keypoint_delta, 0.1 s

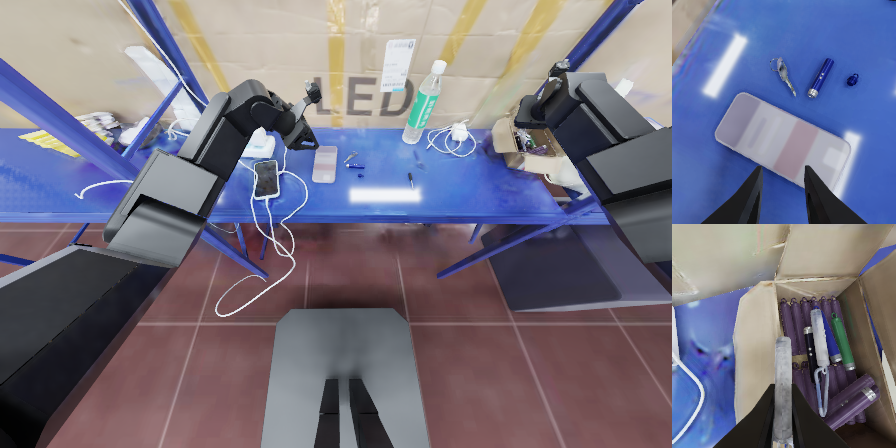R 551 341 524, 34 78 52, 92 -16 -36, 11. L -64 344 451, 56 77 30, 41 5 -91, 28. Base. Camera 446, 0 87 49, 100 0 0

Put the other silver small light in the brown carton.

R526504505512495498492498506 L509503505499504486501504497 B500500501
